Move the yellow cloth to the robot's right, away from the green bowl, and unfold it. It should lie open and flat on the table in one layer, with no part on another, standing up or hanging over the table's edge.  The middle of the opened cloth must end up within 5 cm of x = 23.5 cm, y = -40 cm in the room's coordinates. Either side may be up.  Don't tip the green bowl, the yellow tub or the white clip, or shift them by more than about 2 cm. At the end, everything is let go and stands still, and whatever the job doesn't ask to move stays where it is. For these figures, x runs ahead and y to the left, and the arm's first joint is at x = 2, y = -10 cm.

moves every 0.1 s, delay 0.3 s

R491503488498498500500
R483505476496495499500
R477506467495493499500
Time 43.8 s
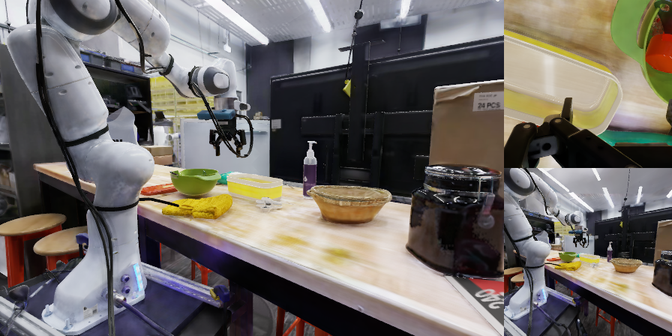C508 R474520490502600509410498544088e405434387

R472505459494492498500
R470504454494491497500
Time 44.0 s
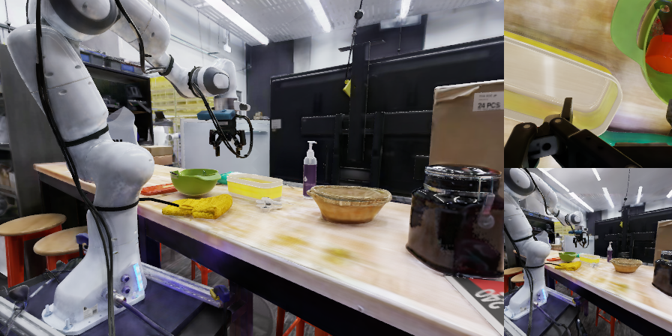C508 R473522489502600508410498543088e404434386

R470504455494491497500
R470506454494491497500
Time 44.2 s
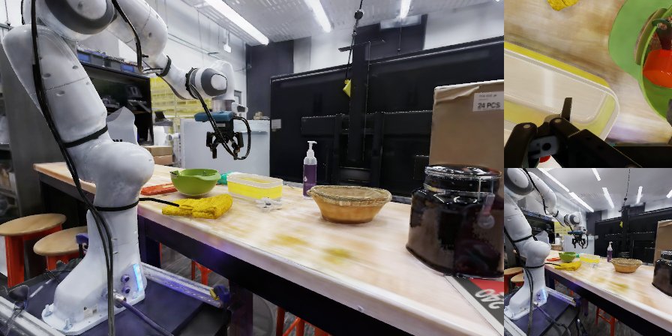C508 R469523485501600505409499541088e402435383

R470508454494491497500
R473509456495491497500
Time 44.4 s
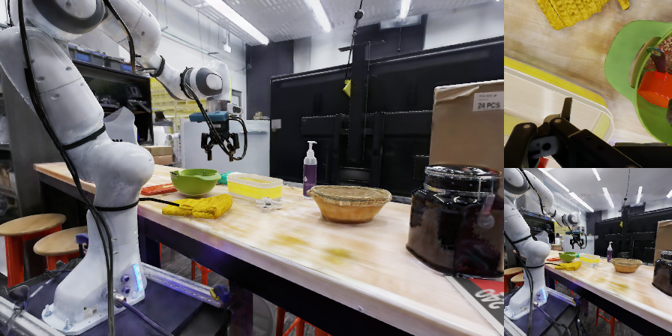C508 R465524479502600502407501537088e400437379

R473511456495491497500
R473513456495490496500
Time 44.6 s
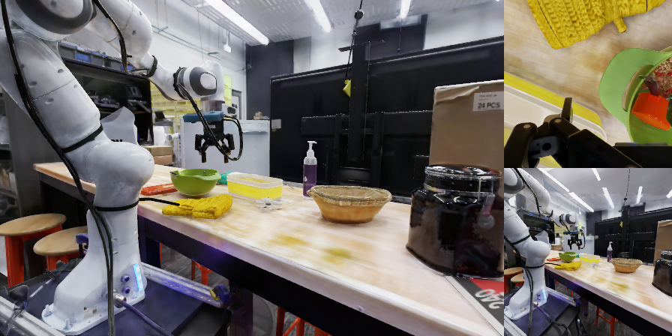C508 R461526474502600499406502534088e397439374

R474513459495491496500
R474516459495491496500
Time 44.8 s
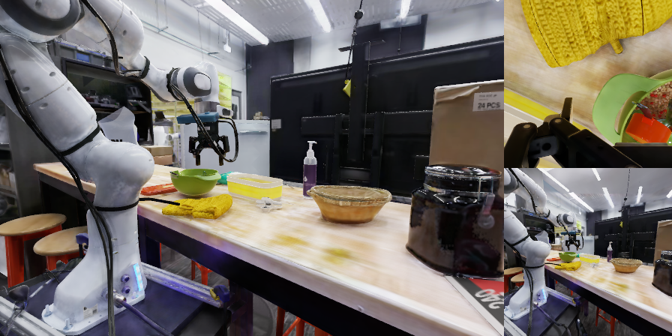C508 R457528468503600496405504530088e394441369

R475517460495491497500
R477517462495492497500
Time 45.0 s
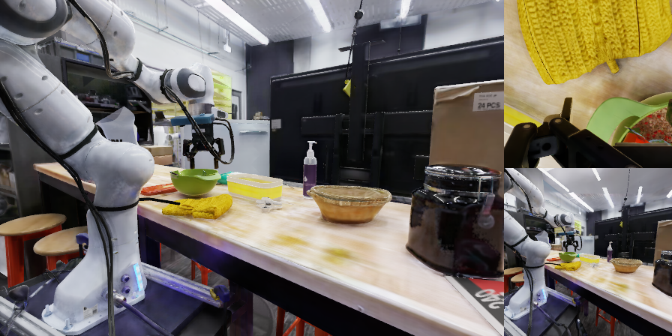C508 R453530463504600493404505526088e391444364

R484512471497493497500
R487510475497494497500
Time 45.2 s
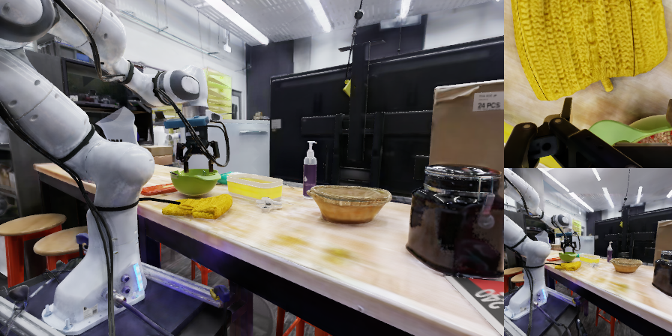C508 R450533457505599491403507523088e389448360

R489508478498495497500
R490508479497495497500
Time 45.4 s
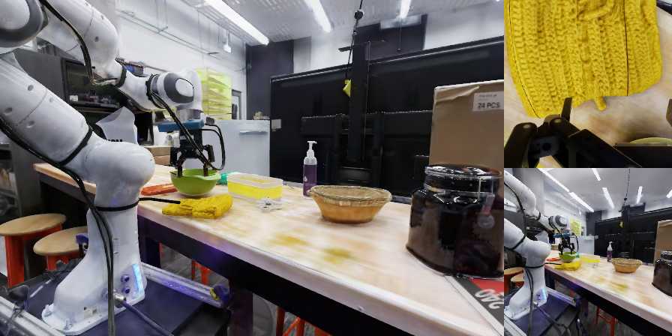C508 R446536453505599489402507520088e387451356

R491506481497495497500
R493505483498495497500
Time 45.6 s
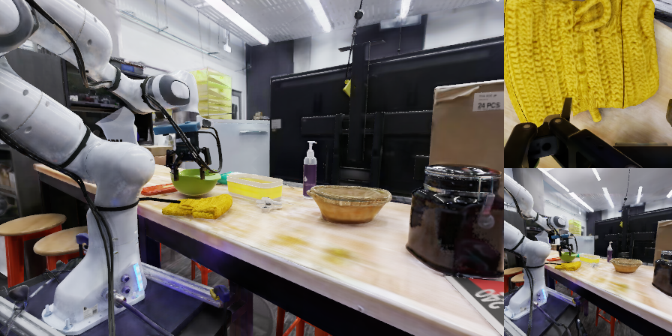C508 R445537451506599488402508518088e386454353

R495504485498496497500
R496503486498496498500
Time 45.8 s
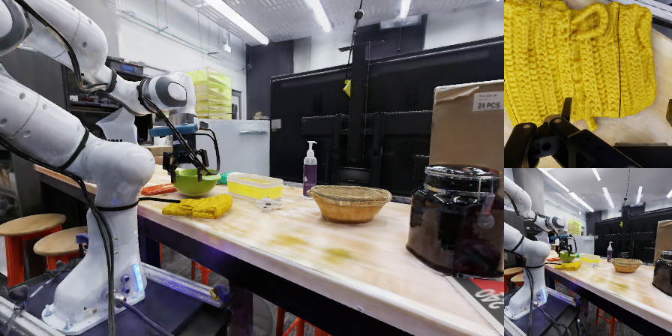C508 R443539448506599487402509516088e385456351

R496502487498497498500
R496502488498497498500
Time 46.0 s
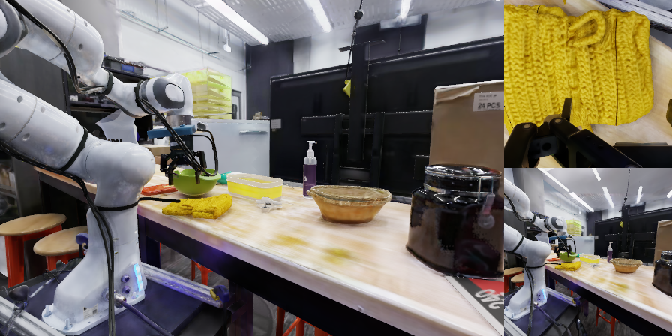C508 R442540447507599486402509515088e384457350

R496501489498497498500
R498500491499497498500e501513487
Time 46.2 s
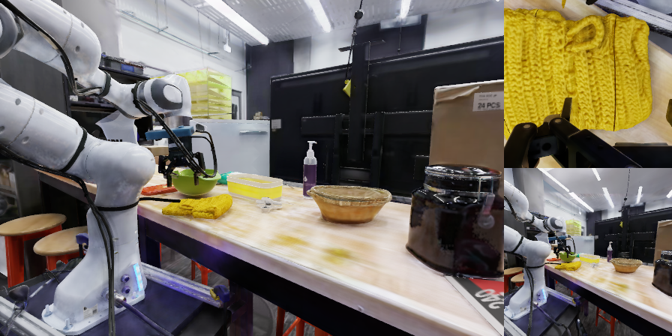C508 R441541446507599486401509514088e384459348

R499499492499497498500e502511489
R500498494499498498500
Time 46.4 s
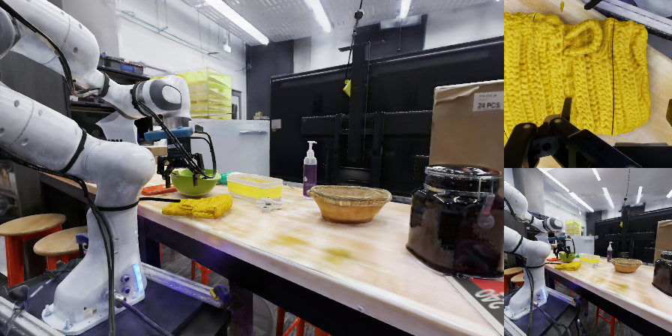C508 R441541445507599485401509514088e384460347

R500498494
R501498495
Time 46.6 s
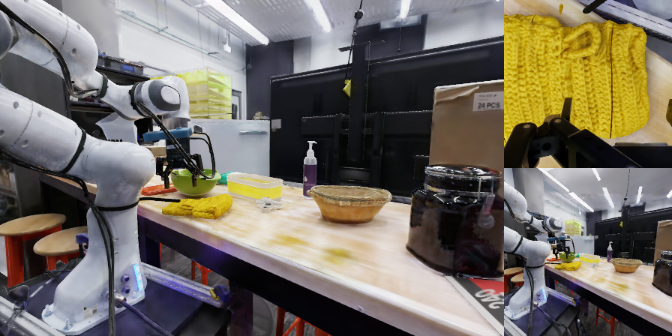C508 R440542444508599485401510513088e384461347

R501498495
R501498496
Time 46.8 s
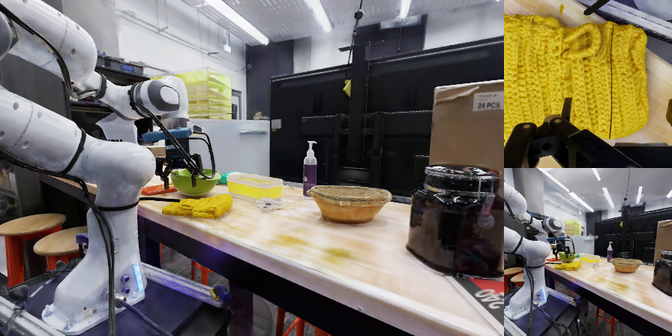C508 R440542444508599485401510512088e384461346

R500498497
hold
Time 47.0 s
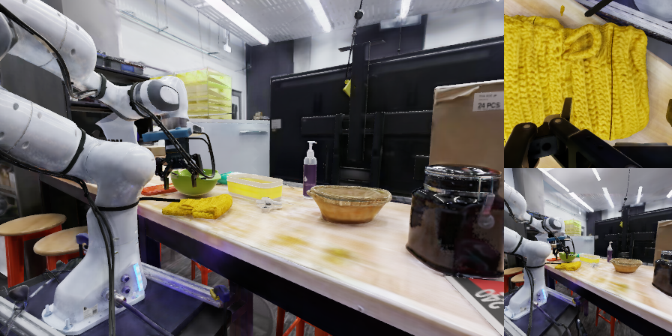C508 R440542444509598485401511512088e384461346

hold
hold
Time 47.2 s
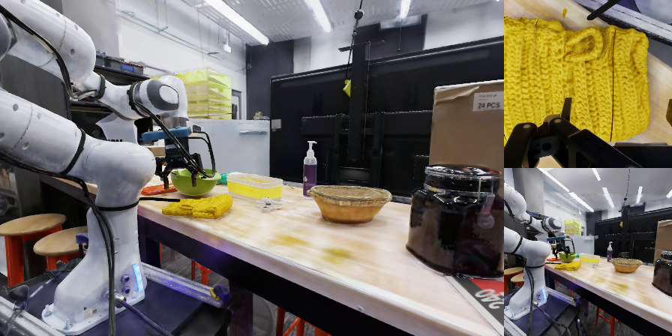C508 R441541443510598484401511511088e384462345

hold
hold
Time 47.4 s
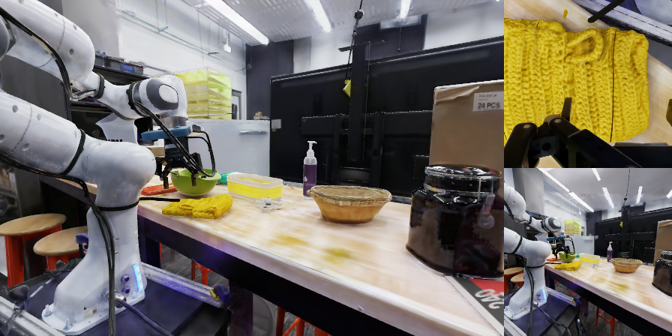C508 R440541443510598485401511511088e384463345

hold
R499514501500497500500
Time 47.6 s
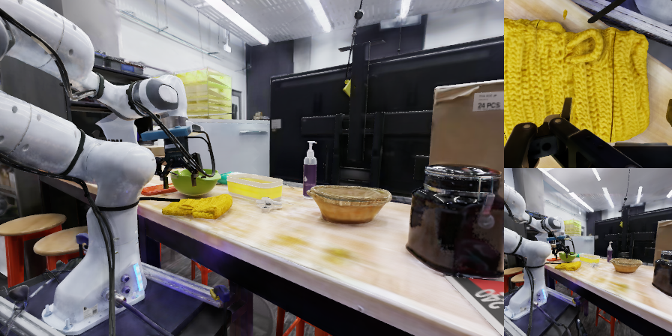C508 R440541443510598485401511511088e384463345

R498527501500493500500
R499529502500494500500
R499528504501495500500
R498529506502497500500e677554460
